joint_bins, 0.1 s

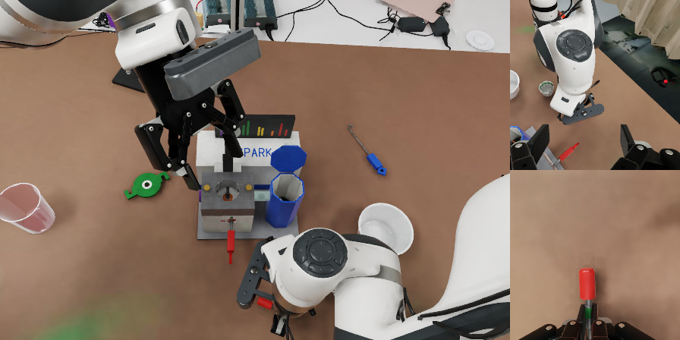R joints 26 16 40 -147 -19 158 14, 137 -105 28, -3 3 -100, 94 -34 -4, 10. L joints -20 1 -28 -105 -40 97 90, 251 30 418, -54 -40 -74, -73 66 17, 79. Camera 12 5 848, 49 -5 -87, 1 -100 7

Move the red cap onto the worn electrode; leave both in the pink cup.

134 108 135 126 144 127 137 0 128 128 128 128 128 128 128 232
